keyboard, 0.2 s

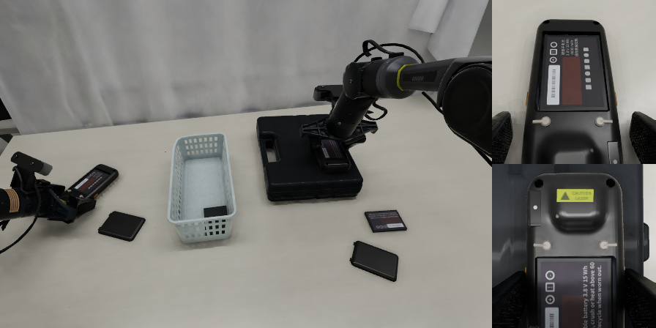R 196 436 526, -3 94 35, 100 0 8, 69. L -384 497 418, 32 67 67, 90 0 -43, 89. Camera 516, 0 69 73, 100 0 0

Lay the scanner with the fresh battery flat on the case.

R> x11
